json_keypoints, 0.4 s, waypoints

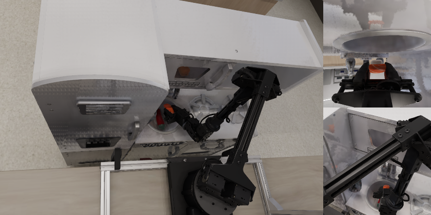R 291 -30 44, 78 40 -48, -44 90 3, 27. Camera -10 250 729, 40 -31 -86, -9 -95 30
{"arm": {"points": [196.7, -77.2, 101.2, 301.0, -50.9, 43.1, 280.4, -8.4, 44.6]}}

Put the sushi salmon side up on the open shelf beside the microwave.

{"arm": {"points": [191.3, -84.2, 108.4, 290.6, -49.6, 49.7, 282.5, -31.4, 50.1]}}
